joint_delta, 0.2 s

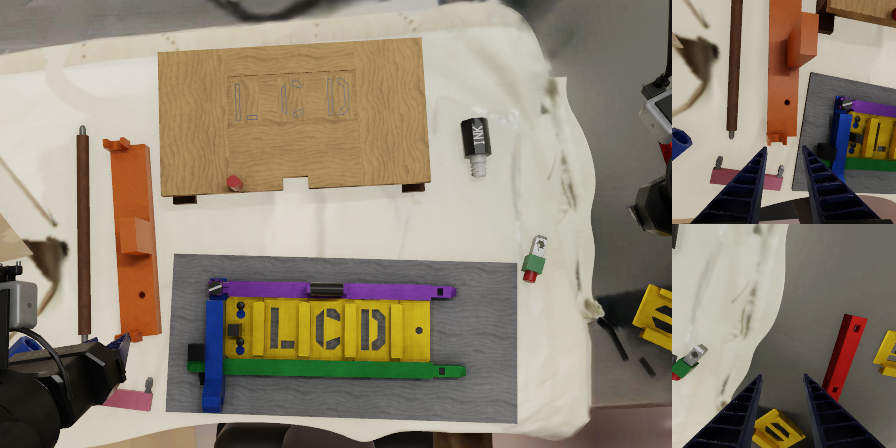R joints -67 -75 78 -86 -87 60 -88, 399 -375 79, 12 1 -99, 46 -89 4, 44. L joints -5 79 -40 -142 31 58 8, 238 235 71, 36 -16 -92, 15 -96 22, 37. Camera 304 1 749, 10 -3 -100, 0 -100 3

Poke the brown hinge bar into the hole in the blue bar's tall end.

R515501493575468490468499 L541497499495398495483499
